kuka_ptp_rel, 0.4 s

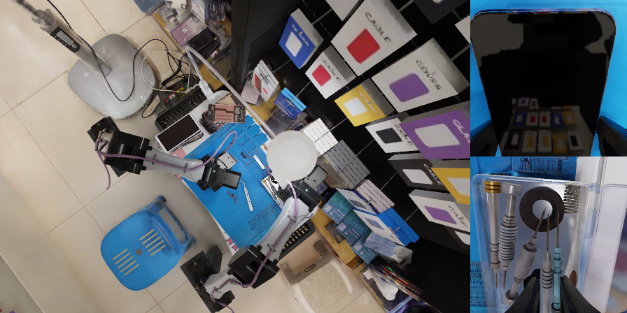R joints 14 131 109 -67 -5 -81, 429 -187 67, -1 9 -100, 100 9 0, 13. L joints -51 121 82 -52 1 -56, 236 12 24, -2 1 -100, 9 -100 -1, 70. Camera 306 -35 1195, 3 4 -100, 82 -58 0

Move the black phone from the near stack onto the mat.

R: GRIP(13.3)
L: PTP_REL {A1 -1.16, A2 1.98, A3 2.91, A4 -0.85, A5 -0.10, A6 0.53}
L: GRIP(65.2)
